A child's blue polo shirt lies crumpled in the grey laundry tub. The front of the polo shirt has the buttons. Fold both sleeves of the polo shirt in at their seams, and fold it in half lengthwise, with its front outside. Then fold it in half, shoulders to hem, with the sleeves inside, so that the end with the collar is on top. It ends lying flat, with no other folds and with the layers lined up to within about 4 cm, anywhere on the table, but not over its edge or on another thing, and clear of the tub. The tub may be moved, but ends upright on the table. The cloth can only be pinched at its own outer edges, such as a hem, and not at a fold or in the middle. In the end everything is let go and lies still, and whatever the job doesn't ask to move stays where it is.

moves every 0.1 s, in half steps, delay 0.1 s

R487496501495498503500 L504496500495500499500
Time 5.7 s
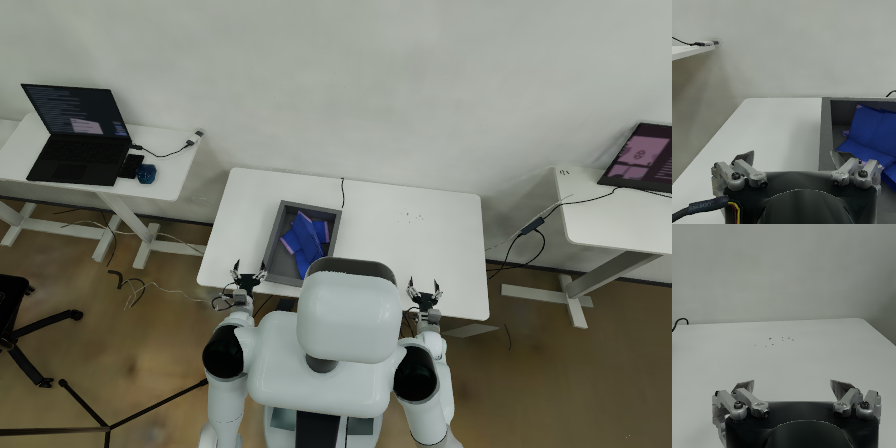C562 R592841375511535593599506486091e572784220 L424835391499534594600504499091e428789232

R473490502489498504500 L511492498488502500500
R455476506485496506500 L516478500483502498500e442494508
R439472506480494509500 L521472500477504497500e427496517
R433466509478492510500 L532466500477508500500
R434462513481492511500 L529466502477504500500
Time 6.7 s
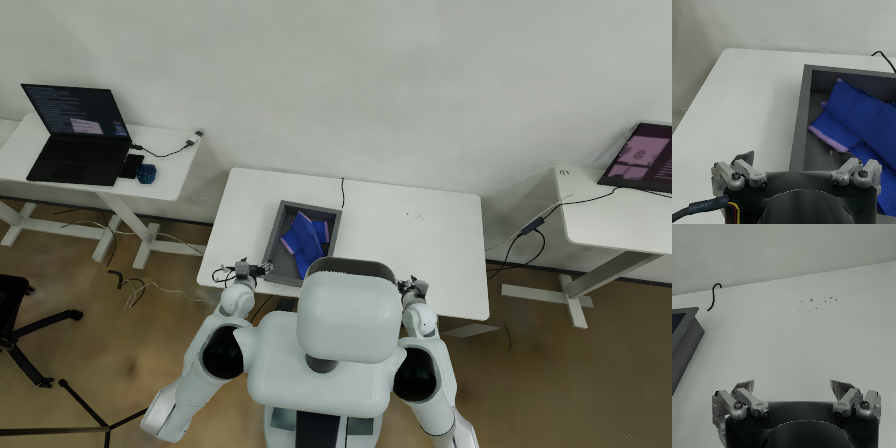C562 R565832376496567574597520488091e586786233 L433828389506568573600496495091e389784255

R434466513479488508500e620462618 L525470499473508502500e402434641
R441464514481490507500e591470620 L524468505477506500500
R439462515481488507500 L523468507478506499500
R440462517481490507500 L522470506478506499500e463448607
R439462519483492510500e522498612 L516470507477506500500e471444605
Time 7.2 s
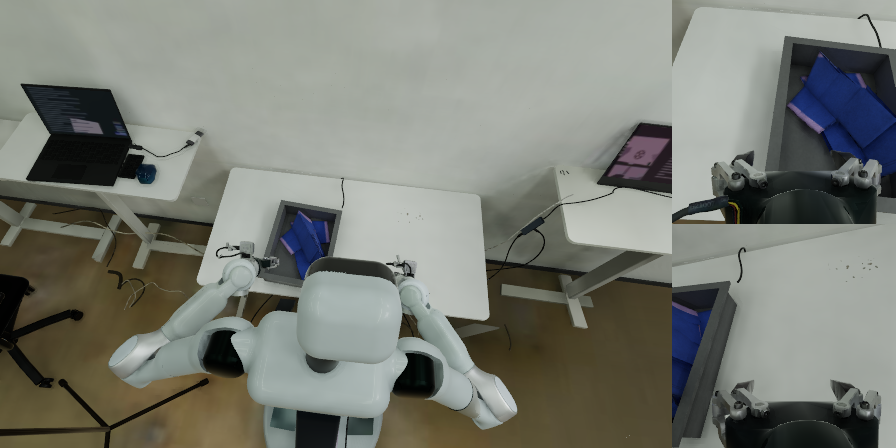C562 R548826376483581556596526490091e609781260 L441822387512585552599492490091e368770287

R439464519483492510500e514496610 L516472507477504500500
R444468519482492508500 L517472509478504499500
R438464520481494511500 L520474507477504497500e493450583
R438468518484494512500e500482599 L512476509478504499500e495448575
R459476517491496508500e517466569 L504482511488502500500
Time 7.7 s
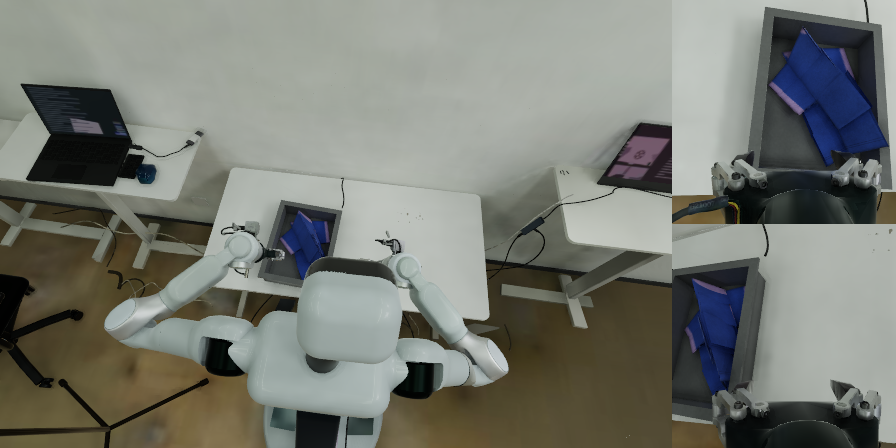C562 R532819378471588537593535490091e610781286 L447816385517594529598486488091e365759309

R478484510492496502500 L503486510491502501500
R476486507490496503500 L508490498486502499500
R470486508490496506500e508470549 L505488504488500500500
R475488508491498505500e516460544 L503490505493502500500
R491490508 L506494503495502499500e496468521
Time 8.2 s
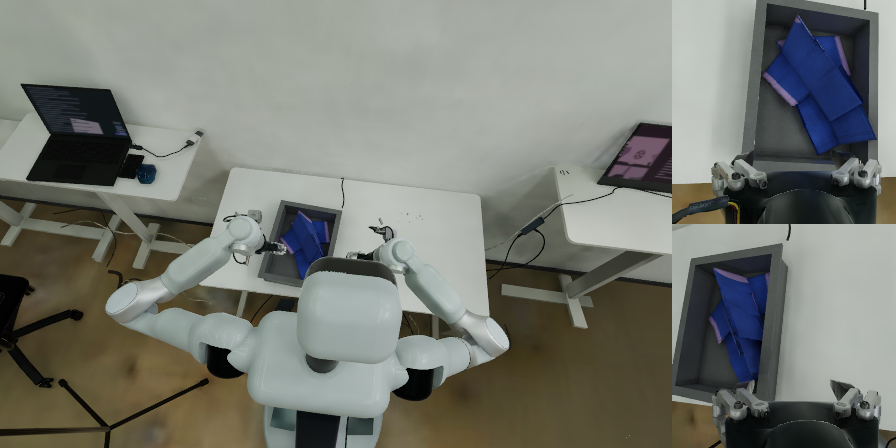C562 R523816379465589528591539490091e612775300 L449813386518597518598484488091e365754319

R489492504497498502500 L499494503494500501500
R485494502495498503500e512468525 L503496501493500500500
R486496504495498503500e517458529 L505496501
R493494504496498500500 L503496501495500499500
R495494503 L503496498495500499500e497472515
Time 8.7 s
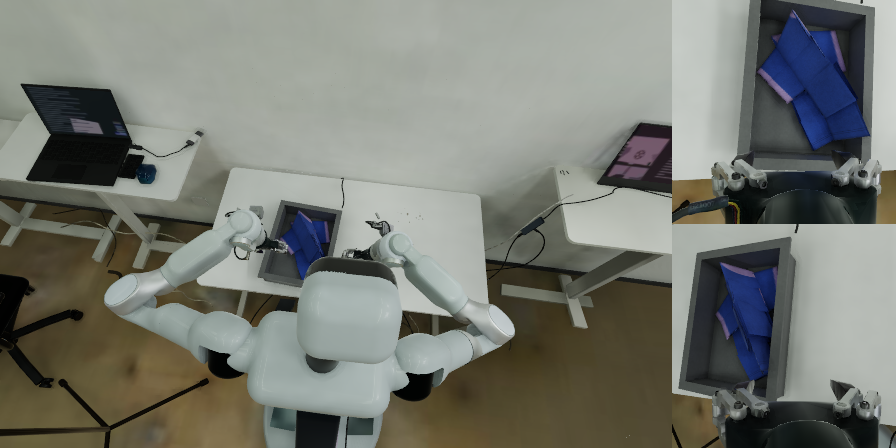C562 R520814379463590523591541489091e614768306 L451811386519597513598482488091e365749323

R495496503e507480512 L498496504
R496500500e508480509
R505502501
hold
hold
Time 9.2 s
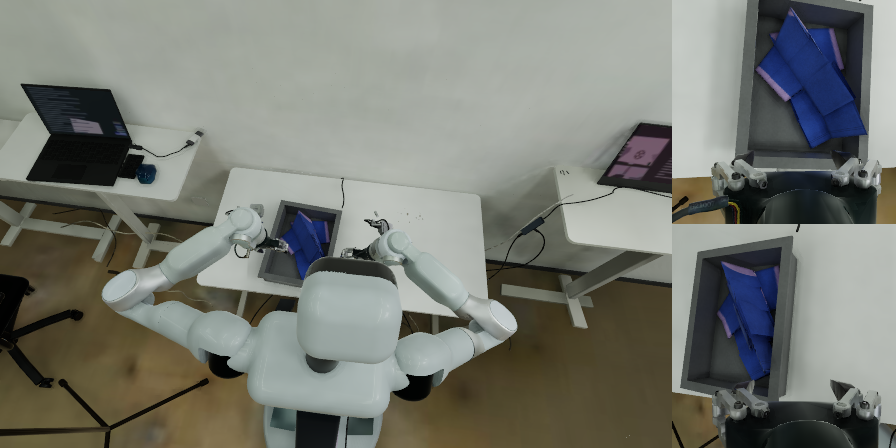C562 R519814380462590522591541489091e615765308 L451811386520597512598482488091e365745325

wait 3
R501502506502494499500 L502504503499508503500
R502504511504486495500 L502508508500516504500
R501510518509476492500e506470522 L492508518504524511500
R499512522513468490500e509462527 L489512525504534514500e542274568
R511514523512466486500 L487514529503540517500e584238580
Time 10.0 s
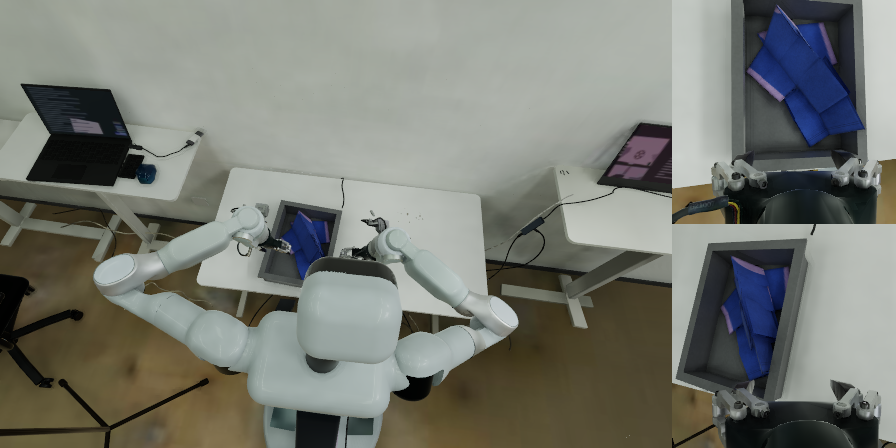C562 R519815382463590522593538504091e616760311 L454813387520597509596482478091e367726331

R507512524512466488500 L467516535504544523500e610244577
R522512529513468483500 L446514543506546526500e628262564
R528510532515468482500 L435512547506544526500e632308550
R517508529514466485500e481364551 L445508544504538523500e615376537
R515510530514466485500 L473510532501534518500
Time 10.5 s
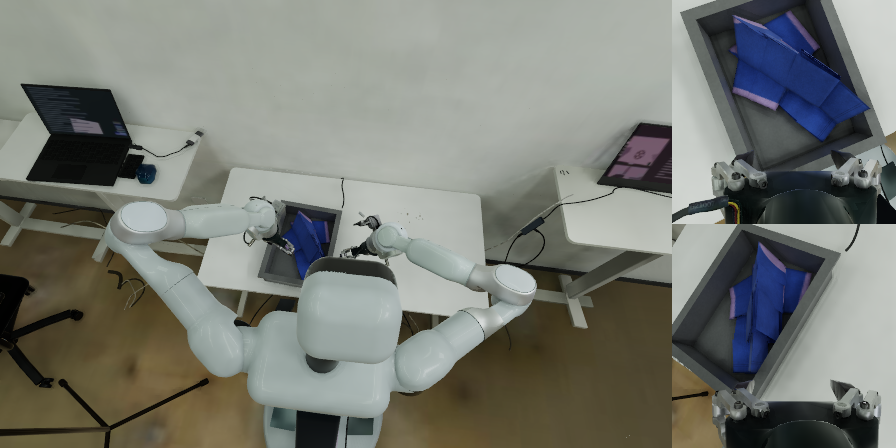C562 R519819388464591521589527536091e619730323 L454817392512599505583493444091e388687347

R513510530514466485500 L494514525500534512500
R507512524511466487500e463428540 L501516522499534510500e572476532
R506512522511464487500e462436538 L500518521497534511500e574480531
R509512527512464486500 L497516523497534511500
R505514525511466487500 L499518522497534511500
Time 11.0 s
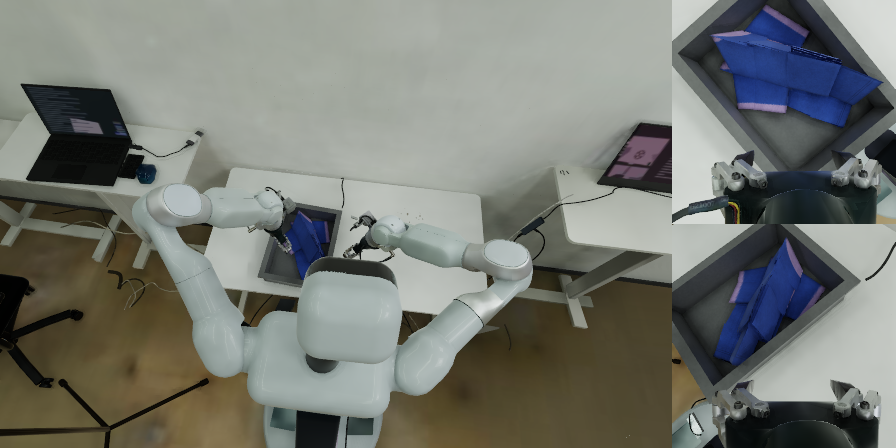C562 R521822395467592521575512565091e611711333 L453820398503600502561500420091e407678355

R503516521509466488500 L503518521496534509500e570492524
R503514521509466488500e458456531 L508516521495536507500e581486524
R502514524510466489500e450446534 L496514525496536509500
R508512525511464487500 L497516523496534509500
R507514524511466487500 L501518522495534507500e566504517
